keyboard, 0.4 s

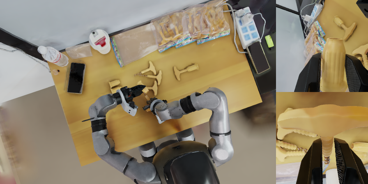R 64 896 -2, -29 92 25, -85 -13 -52, 12. L 28 784 44, 87 35 35, -14 86 -49, 24. Camera 978, 1 100 4, 100 -1 0

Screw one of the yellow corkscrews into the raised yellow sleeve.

R> d27 r66 s3 k13 q1 j10 x12 L> x24
